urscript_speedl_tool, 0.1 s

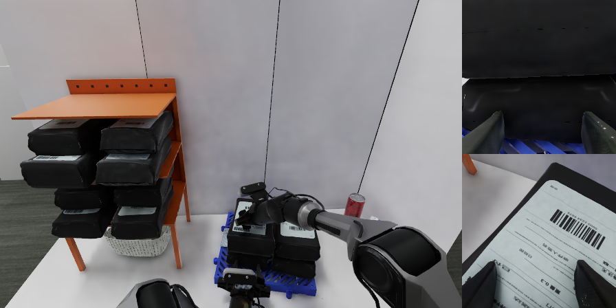R 54 518 579, -30 71 64, 90 0 43, 55. L 42 625 480, 19 14 97, 98 3 -20, 58. Camera 683, 0 45 89, 100 1 0

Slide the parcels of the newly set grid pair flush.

speedl(in_tool([0.011, -0.003, -0.016, -0.03, -0.01, 0.03]), a=5) # right
rq_move(115) # right
speedl(in_tool([0.000, 0.000, 0.000, 0.00, 0.00, 0.00]), a=5) # left
rq_move(106) # left
